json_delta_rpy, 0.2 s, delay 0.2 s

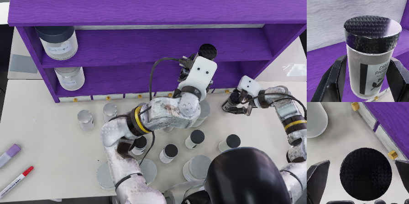R 337 -227 64, 31 48 -82, 84 -54 0, 80. L 351 -41 313, 88 -46 -15, -46 -89 -1, 42. Camera 13 201 859, 38 -17 -91, -12 -98 13

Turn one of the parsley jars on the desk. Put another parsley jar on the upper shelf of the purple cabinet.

{"right": {"position": {"x": -1.1, "y": 0.2, "z": -6.5}, "rotation": {"roll": 4.4, "pitch": -3.2, "yaw": -4.4}, "grip": 1.00}, "left": {"position": {"x": 12.8, "y": 0.6, "z": -1.2}, "grip": 0.00}}
